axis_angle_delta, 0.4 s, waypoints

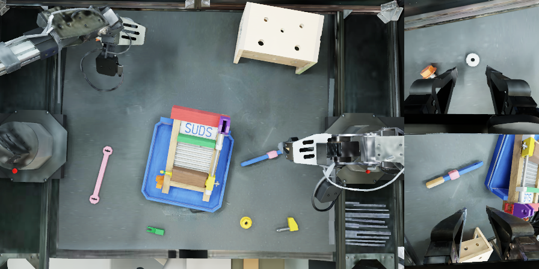R 5 -224 158, 1 38 -92, -8 92 38, 32. L 316 195 69, 26 -3 -97, -17 -99 -1, 43. Camera -4 -1 859, 5 -2 -100, 1 -100 2

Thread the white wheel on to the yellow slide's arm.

right position: 0.0 0.0 0.0; rotation: -0.60 0.49 0.64 0.1; gripper: 3.1
left position: 1.2 -0.3 -5.4; rotation: -0.25 -0.05 -0.97 1.7; gripper: 4.3
